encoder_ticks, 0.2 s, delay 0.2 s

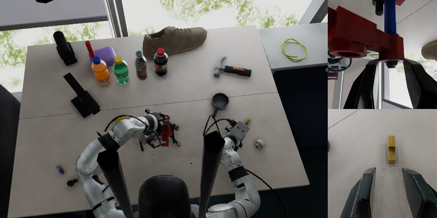R joints -24 -42 18 5 74 11 -64, 351 -323 38, 62 -59 -51, -71 -70 -4, 30. L joints -97 46 -67 9 87 -53 -1, 363 -15 175, 45 -57 -69, 79 61 0, 27. Camera -27 12 1047, 44 -3 -90, -8 -100 -1
1773,1574,2258,2105,2890,2178,1315,30,948,2573,1281,2153,3037,1440,2037,27

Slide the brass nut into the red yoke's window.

1742,1590,2269,2175,2864,2173,1318,31,948,2573,1281,2153,3037,1440,2037,0
